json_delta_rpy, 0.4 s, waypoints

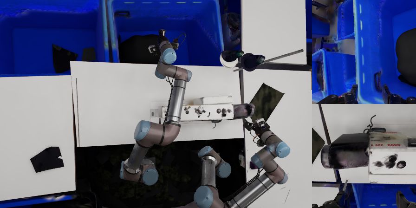R 378 -342 430, 51 -2 -86, 1 100 -1, 88. L 951 209 264, 67 1 -75, -75 0 -67, 45. Camera 455 557 1648, 3 -22 -97, -2 -97 22

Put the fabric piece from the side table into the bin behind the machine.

{"left": {"position": {"x": -115.5, "y": 93.2, "z": -22.7}, "rotation": {"roll": -0.1, "pitch": 5.5, "yaw": 0.8}, "grip": 0.51}}
